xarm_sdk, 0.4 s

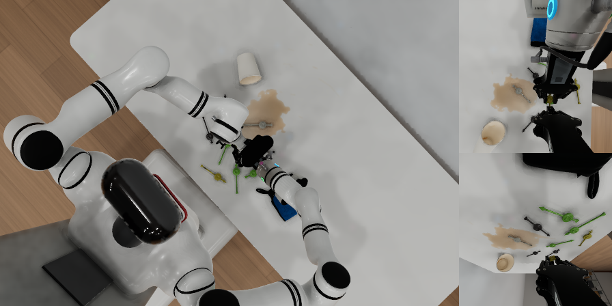R 290 -16 67, 2 73 -68, -100 3 0, 20. L 290 18 64, 1 0 -100, -100 2 -1, 2. Camera 197 -74 1321, 5 5 -100, 69 -72 0
right.set_servo_cartesian([289.9, -16.3, 67.2, -180.0, 47.2, -91.8])
right.set_gripper_position(275)
left.set_servo_cartesian([289.8, 18.0, 64.4, -179.7, 0.2, -91.4])
left.set_gripper_position(30)

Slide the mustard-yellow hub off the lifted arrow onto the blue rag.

right.set_servo_cartesian([289.6, -33.2, 68.7, -180.0, 47.2, -91.8])
right.set_gripper_position(175)
left.set_servo_cartesian([289.7, 17.9, 64.4, -179.7, 0.2, -91.5])
left.set_gripper_position(0)
